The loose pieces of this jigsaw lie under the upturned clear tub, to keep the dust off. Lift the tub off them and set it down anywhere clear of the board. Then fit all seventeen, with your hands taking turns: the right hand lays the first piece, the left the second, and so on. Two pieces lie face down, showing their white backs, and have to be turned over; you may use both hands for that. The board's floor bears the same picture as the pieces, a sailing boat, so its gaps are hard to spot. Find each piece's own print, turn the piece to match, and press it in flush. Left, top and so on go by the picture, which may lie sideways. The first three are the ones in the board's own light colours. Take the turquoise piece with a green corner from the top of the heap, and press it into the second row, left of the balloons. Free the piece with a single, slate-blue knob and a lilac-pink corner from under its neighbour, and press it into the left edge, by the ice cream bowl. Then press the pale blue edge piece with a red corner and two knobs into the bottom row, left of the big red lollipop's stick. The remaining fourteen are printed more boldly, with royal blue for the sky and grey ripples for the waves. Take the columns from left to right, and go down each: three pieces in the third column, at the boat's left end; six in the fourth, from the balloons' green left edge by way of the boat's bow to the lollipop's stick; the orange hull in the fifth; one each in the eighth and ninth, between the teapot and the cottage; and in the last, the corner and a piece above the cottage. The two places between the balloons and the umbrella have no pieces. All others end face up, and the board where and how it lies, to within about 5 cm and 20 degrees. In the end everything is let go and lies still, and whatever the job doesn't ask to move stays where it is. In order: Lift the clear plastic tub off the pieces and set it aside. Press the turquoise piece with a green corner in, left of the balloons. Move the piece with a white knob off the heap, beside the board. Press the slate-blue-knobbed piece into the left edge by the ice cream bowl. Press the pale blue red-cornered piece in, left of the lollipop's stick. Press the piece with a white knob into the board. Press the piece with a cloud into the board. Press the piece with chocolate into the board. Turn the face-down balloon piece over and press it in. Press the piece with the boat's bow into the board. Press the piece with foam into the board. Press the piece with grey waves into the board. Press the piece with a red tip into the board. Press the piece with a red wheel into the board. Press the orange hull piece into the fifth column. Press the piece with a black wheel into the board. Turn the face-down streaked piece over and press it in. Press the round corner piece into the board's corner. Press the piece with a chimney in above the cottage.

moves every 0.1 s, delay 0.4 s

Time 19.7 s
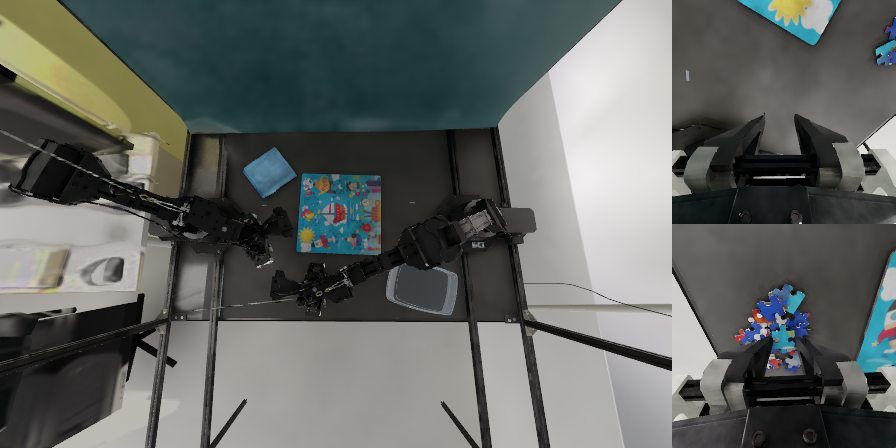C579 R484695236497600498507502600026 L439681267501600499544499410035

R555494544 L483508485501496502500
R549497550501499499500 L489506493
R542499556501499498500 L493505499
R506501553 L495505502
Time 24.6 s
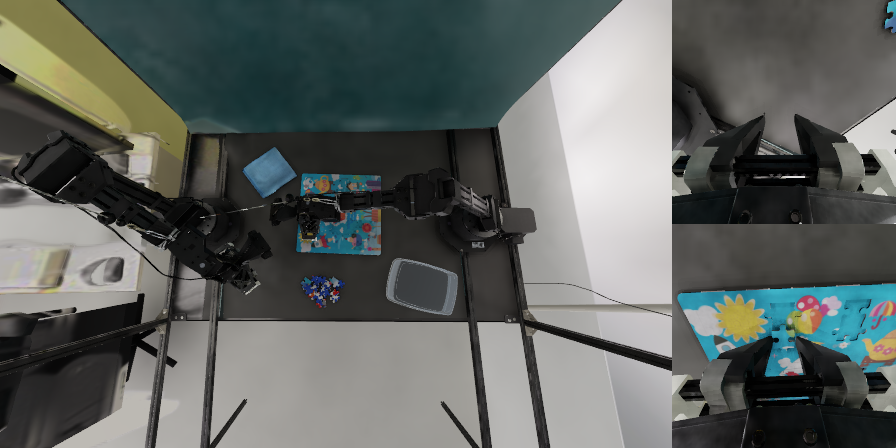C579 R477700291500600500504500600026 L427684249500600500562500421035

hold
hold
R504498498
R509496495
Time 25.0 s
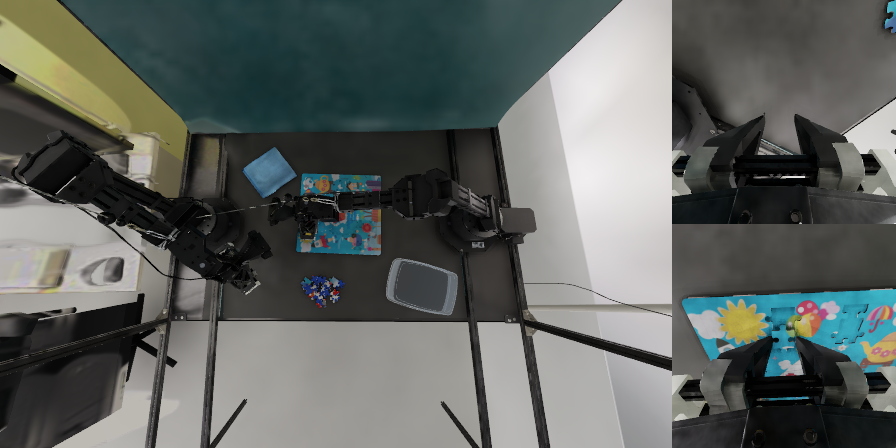C579 R476700291500600500504501600026 L427684249500600500562500421035

R508496495
R505495496
R499497500
R495499503
R495499503
R497500501
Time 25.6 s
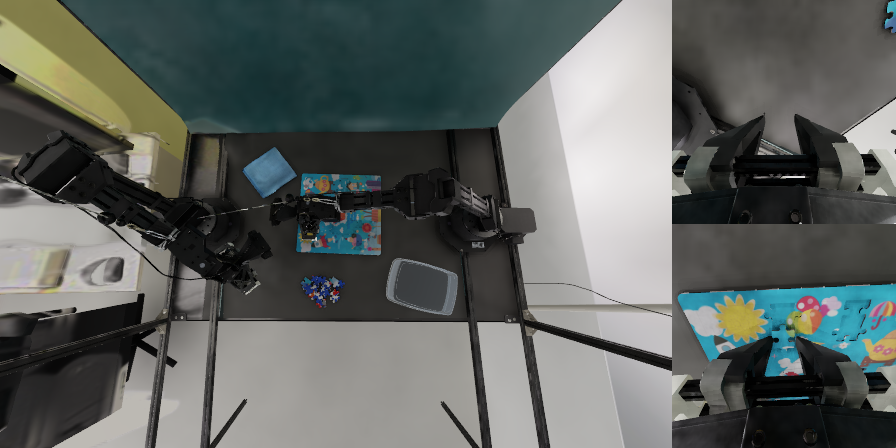C579 R477701291500600500504500600026 L427684249500600500562500421035

hold
hold
hold
hold
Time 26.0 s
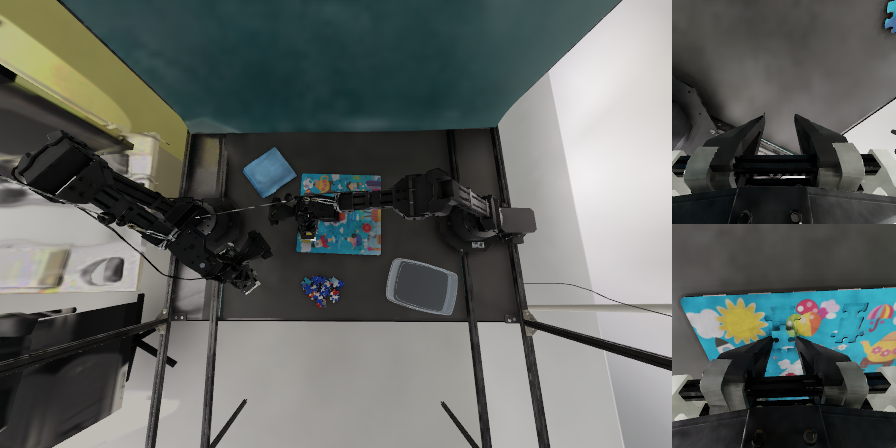C579 R476700291500600500504500600026 L427684249500600500562500421035

R500500500500500500514
R500500500500500500510
R500500500500500500506
hold
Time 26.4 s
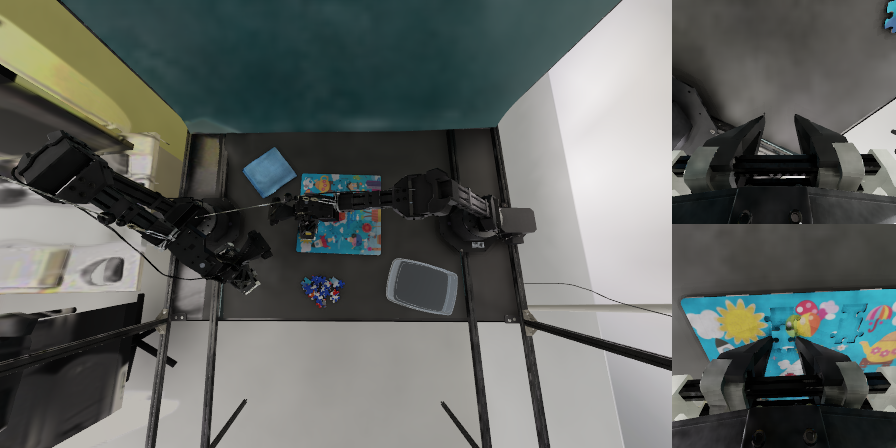C579 R476700291500600500504500600026 L427684249500600500562500421035

hold
hold
hold
hold
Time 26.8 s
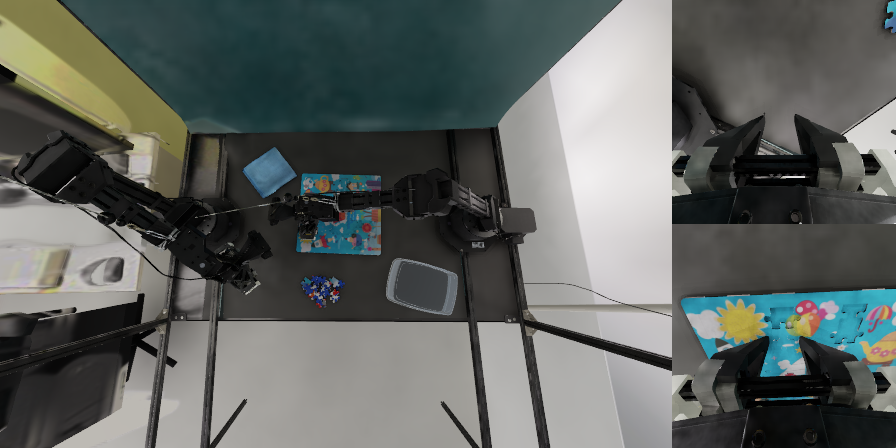C579 R476700291500600500504500600035 L427684249500600500562500421035

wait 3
L511502499500497500500
L523503496500494500500
L544503492500490499500
L560504490500487499500
L570505489499487499500
L573505489499488499500
L572505488499490498500
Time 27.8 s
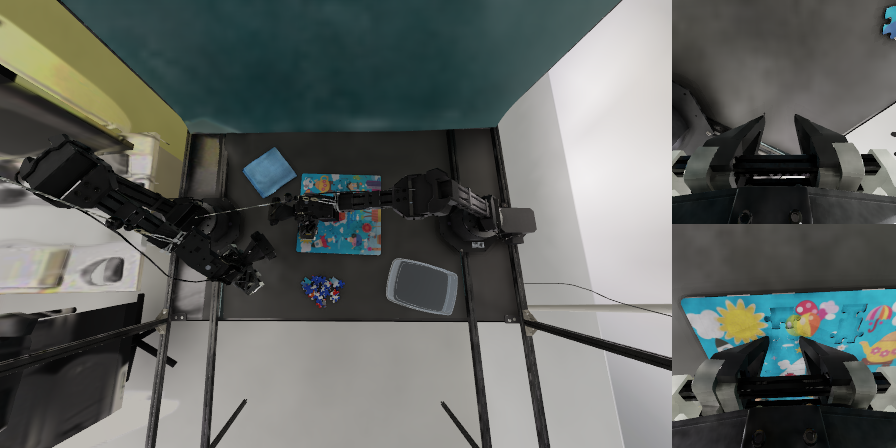C579 R476700291500600500504500600035 L431685248498600501564502423035

L570504489499491498500
L557509492499493498500
L544515495499494498500
L526516498499496498500
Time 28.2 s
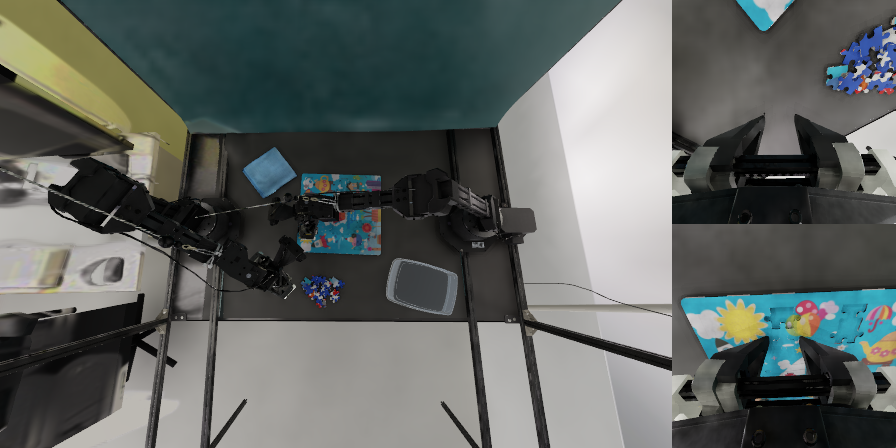C579 R476700291500600500504500600035 L453688244498600501574502432035

L515515499499498498500
L509506500
L507499501499498498500
L506494501499498498500
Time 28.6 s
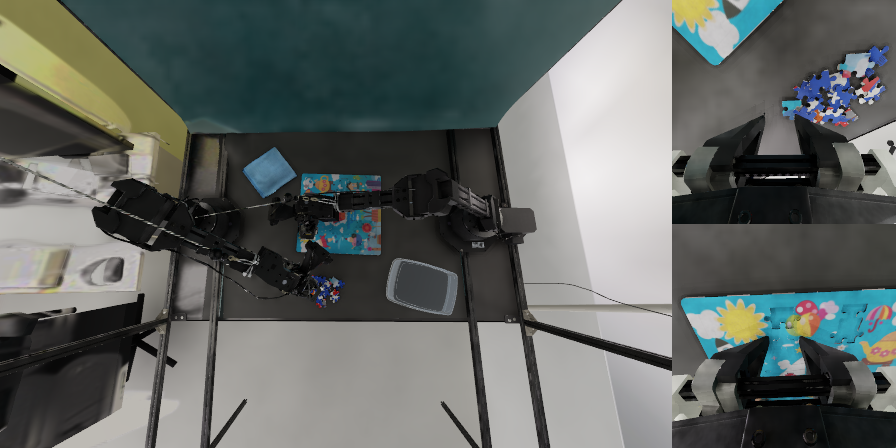C579 R476700291500600500504500600035 L470695241498600501578503437035

L506494501
L506494501
L506494501
L505494502
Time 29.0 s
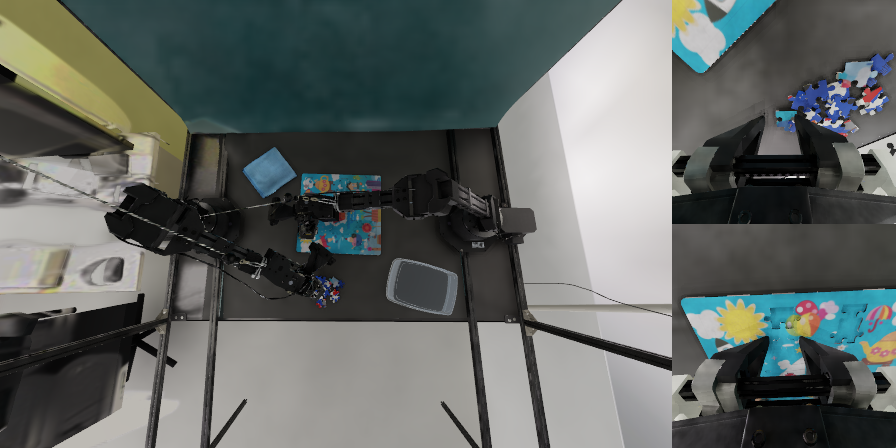C579 R476700291500600500504500600035 L471699241498600501578503438035

L504494501
L503495500
L502495499
L502496499
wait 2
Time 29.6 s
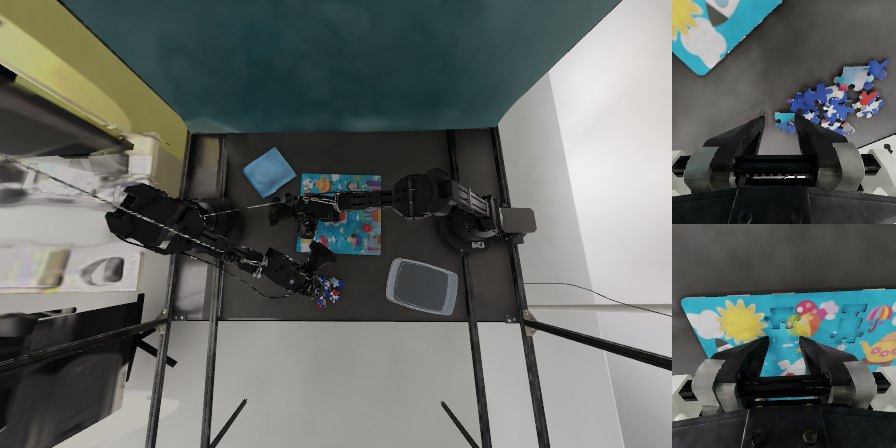C579 R476700291500600500504500600035 L472698241498600501579502439035

hold
hold
hold
L500492499499506500500
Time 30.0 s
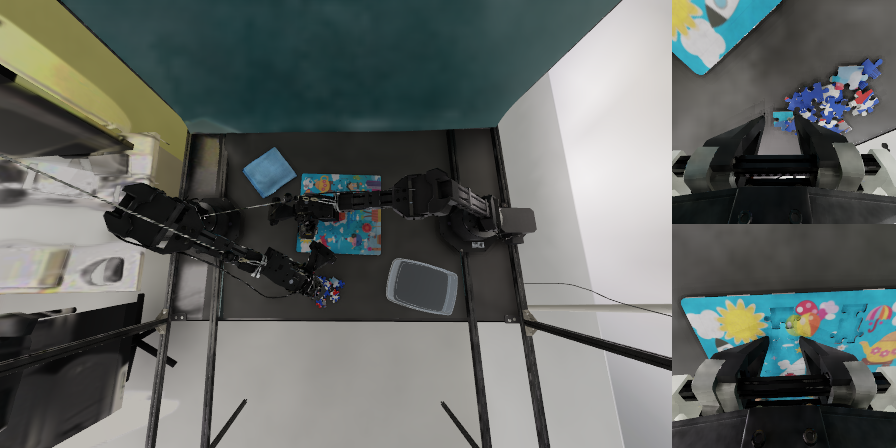C579 R476700291500600500504500600035 L472697241499600501579501439035

L500484499499511500500
L499482496500526500500
L499486493500538500500
L499491491500545500500
L498494490500547500500
L497496488500549500500
L497497487500550500500
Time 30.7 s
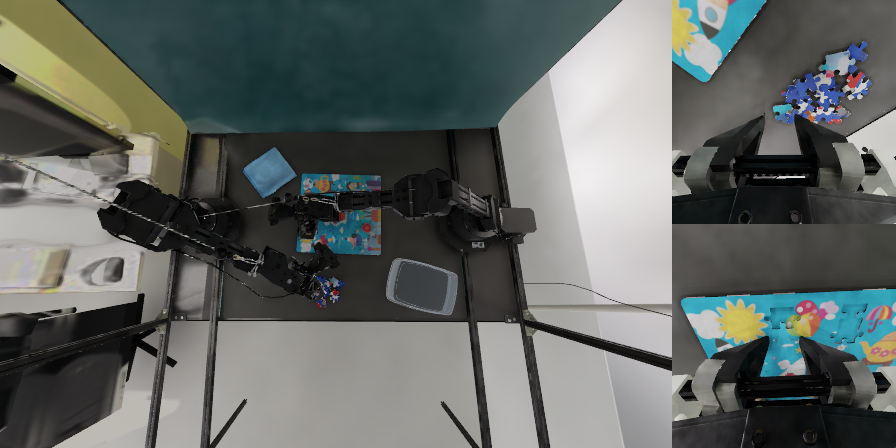C579 R476700291500600500504500600035 L473693241500600500564500423035

L498498487500549500500
L498500487501548501500
L497502487501549501500
L496504487501549501500
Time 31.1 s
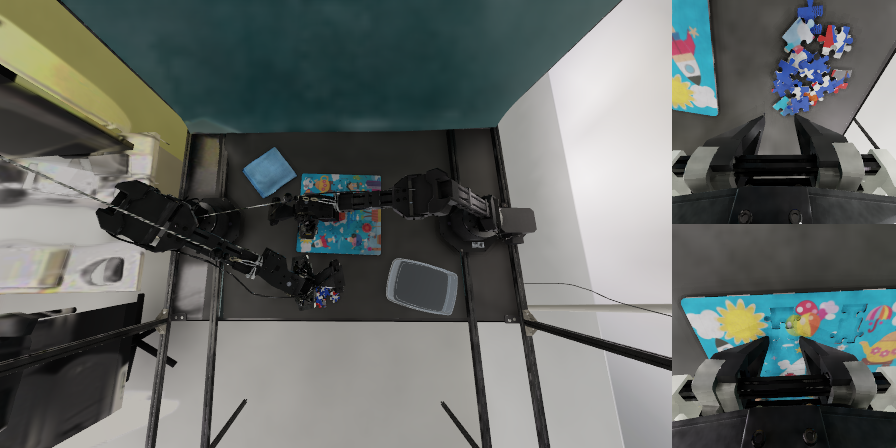C579 R476700291500600500504500600035 L473690239500600499510499400035

L496507488501549501500
L497508488501547501500
L497512489501541501500
L497516489500535501500
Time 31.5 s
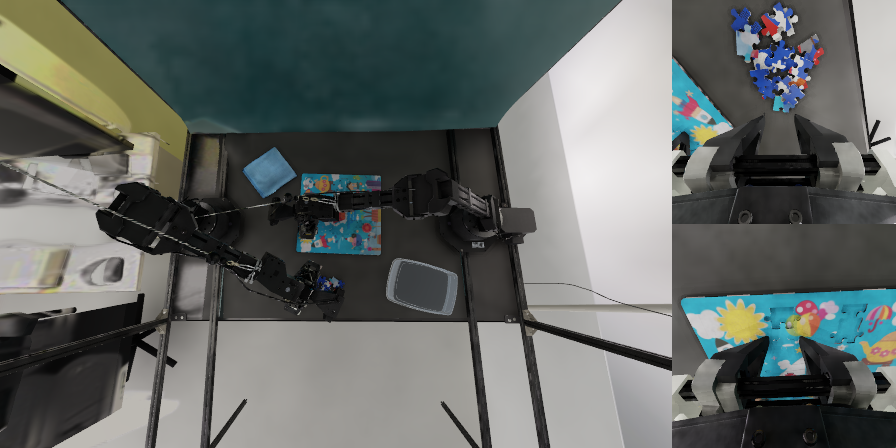C579 R476700291500600500504500600035 L474688236500600499450499413035

L497521492500520501500
L496525494500509501500
L495520495501503502500
L493515497501502503500
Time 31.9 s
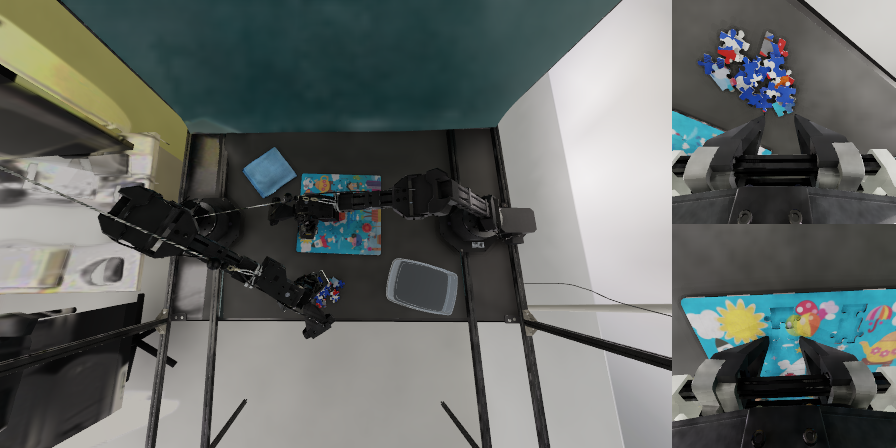C579 R476700291500600500504500600035 L474690234500600499412499453035

L492510497501502503500
L493508497501502502500
L492509497501502502500
L493508497501502502500
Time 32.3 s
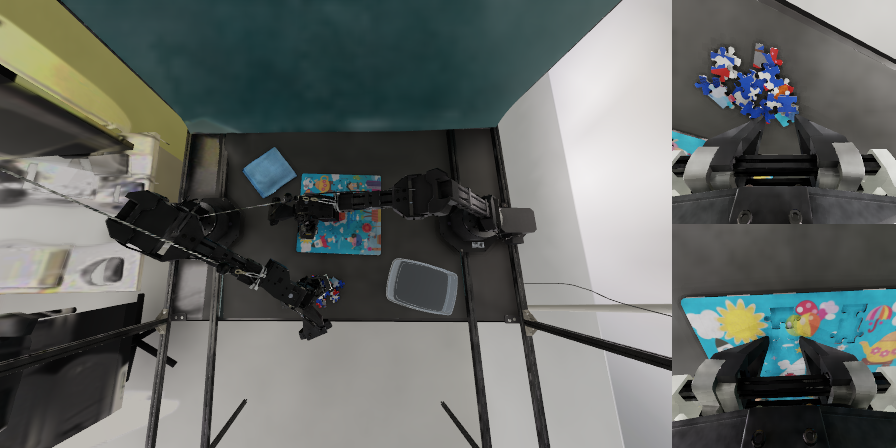C579 R476700291500600500504500600035 L475694233501600499407500463035

L494507498
L496504499
L498503500
L498502499
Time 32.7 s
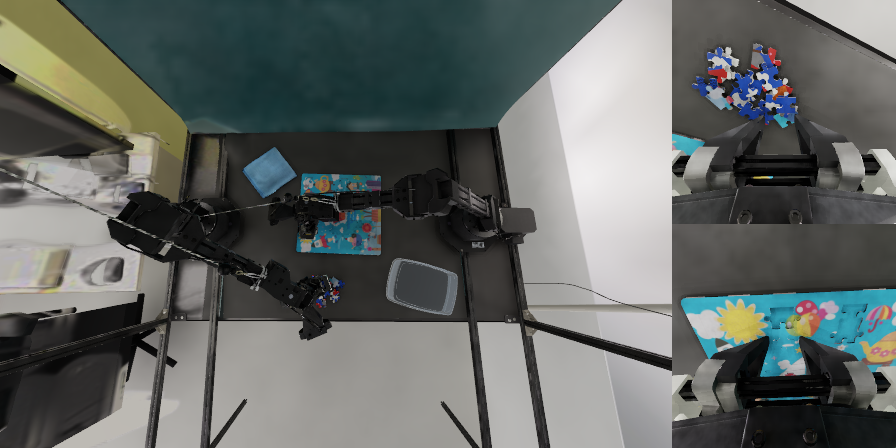C579 R476700291500600500504500600035 L475695233500600499407500463035

hold
hold
hold
hold
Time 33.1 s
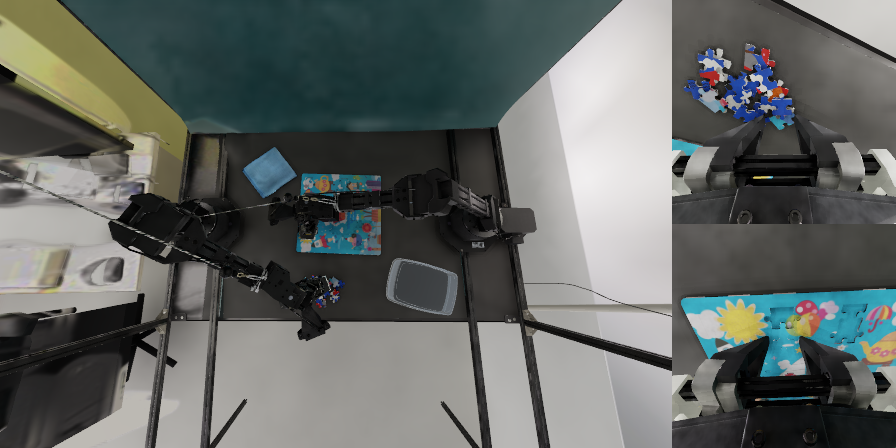C579 R476700291500600500504500600035 L473696232499600500407499464035

hold
R500500500500500499472 L500503499
R500499500500499498472 L500506496500499500500
R500500500500499498483 L501511497
L500513498
R500503500 L501508499
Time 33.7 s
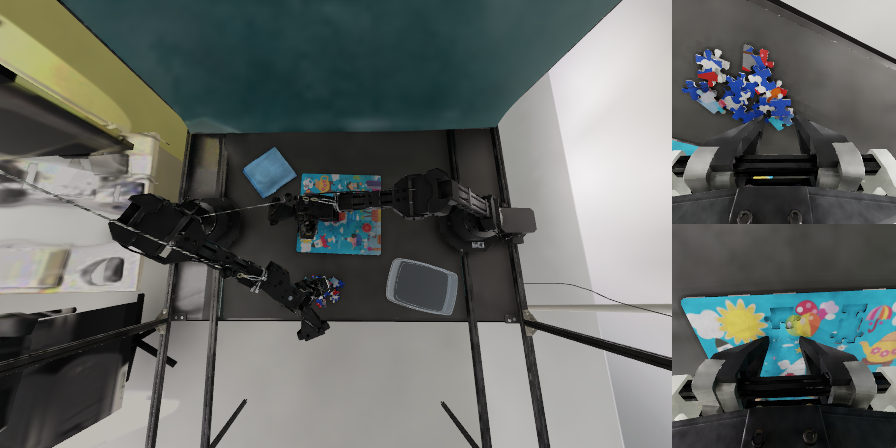C579 R476700291500600500504500600030 L473697232499600500407499464035

R500505500 L501504500
R499503500
R500503500
R500498500
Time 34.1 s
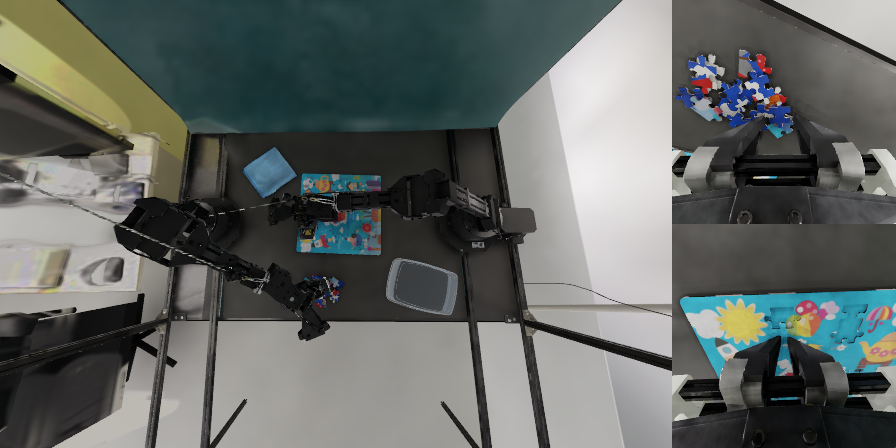C579 R476700291501600500504500600004 L473700231499600500406499465035

R500494500
R500494500
R500495500
R499496500
R499496500
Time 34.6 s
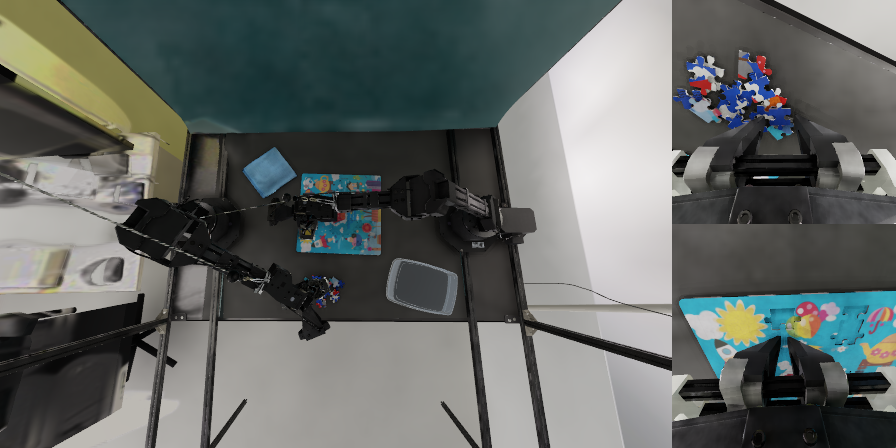C579 R476701291502600500504500600004 L473701231499600500407499464035

R499496500
R499496500
R499497500
R499498500
R500498500
R500498500
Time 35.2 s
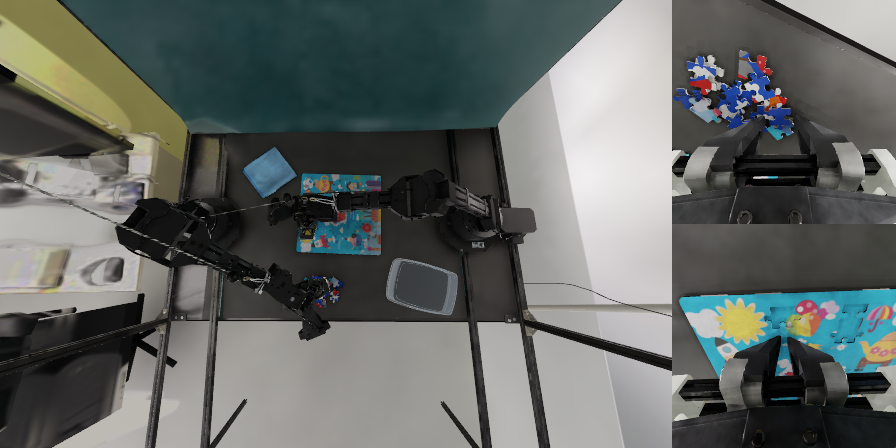C579 R476700291502600499504500600004 L473701231499600500407499464035

R500498500
R500498500
R500498500
hold
L500499500500500500483
L500499499500500500483
L500499500500500500491
L500499500500500500493
L500500499500500500493
